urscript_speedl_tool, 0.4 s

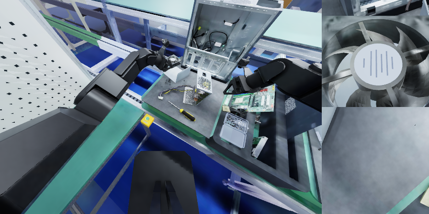R 338 337 284, -19 95 26, 97 14 20, 53. L 45 351 528, 68 54 50, 58 2 -81, 70. Base. Camera 485, 0 86 51, 100 0 0

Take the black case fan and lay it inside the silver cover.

speedl(in_tool([-0.104, 0.137, 0.081, -0.41, -0.36, 0.80]), a=5) # right
rq_move(119) # right
speedl(in_tool([-0.128, 0.003, 0.185, 0.07, -0.01, -0.12]), a=5) # left
rq_move(108) # left
set_base([0.000, 0.000, 0.000])
